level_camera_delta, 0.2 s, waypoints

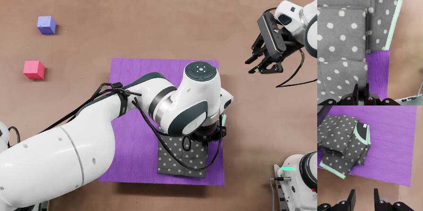R 287 729 397, -43 90 -8, -19 0 98, 32. L 145 839 175, 17 95 -25, 98 -19 -6, 12. Camera 1032, -1 94 34, 100 1 0

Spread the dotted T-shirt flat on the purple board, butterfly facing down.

R501500499500500500499 L502501501501500500488
